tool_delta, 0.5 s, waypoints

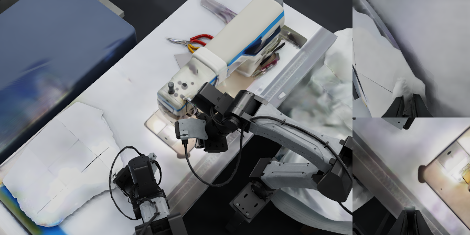R 64 969 374, -38 93 -4, -12 0 99, 9. L -175 1106 323, -60 66 46, 50 75 -42, 10. Camera 1128, 0 90 43, 100 0 0

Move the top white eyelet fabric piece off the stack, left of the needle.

R500500500500500500496 L502487480499506494490
